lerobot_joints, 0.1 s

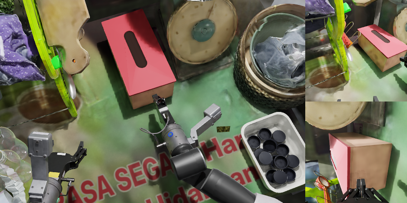R joints 3 9 -36 -95 95 -37 -29, 519 -73 96, 91 1 -41, -41 0 -91, 0. L joints 1 70 25 -126 -69 25 18, 440 199 185, 74 -35 -58, -43 -90 0, 69. Camera 118 86 1101, 36 -14 -92, -35 -94 0
{"right_j1.pos": 2.8, "right_j2.pos": 8.5, "right_j3.pos": -35.6, "right_j4.pos": -95.4, "right_j5.pos": 94.9, "right_j6.pos": -36.8, "right_j7.pos": -29.1, "right_grip.pos": 0, "left_j1.pos": 0.9, "left_j2.pos": 70.4, "left_j3.pos": 24.7, "left_j4.pos": -125.9, "left_j5.pos": -69.4, "left_j6.pos": 25.2, "left_j7.pos": 17.8, "left_grip.pos": 98}

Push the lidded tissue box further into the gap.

{"right_j1.pos": 2.8, "right_j2.pos": 8.5, "right_j3.pos": -35.7, "right_j4.pos": -94.2, "right_j5.pos": 95.2, "right_j6.pos": -36.8, "right_j7.pos": -27.4, "right_grip.pos": 0, "left_j1.pos": 0.9, "left_j2.pos": 70.4, "left_j3.pos": 24.7, "left_j4.pos": -125.9, "left_j5.pos": -69.4, "left_j6.pos": 25.2, "left_j7.pos": 17.8, "left_grip.pos": 99}
